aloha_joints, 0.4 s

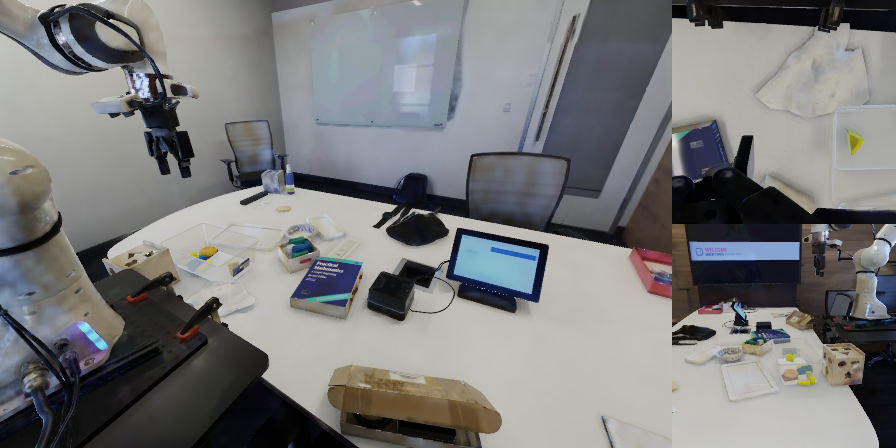R joints 5 -41 7 -160 2 115 9, 296 53 444, -7 -6 -100, 2 100 -6, 88. Camera -49 -613 633, 76 47 -46, 51 -86 -2
[0.079, -0.709, 0.126, -2.786, 0.033, 2.011, 0.149, 1.00]

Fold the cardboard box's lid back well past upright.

[0.004, -0.583, 0.076, -2.711, 0.007, 2.068, 0.010, 1.00]
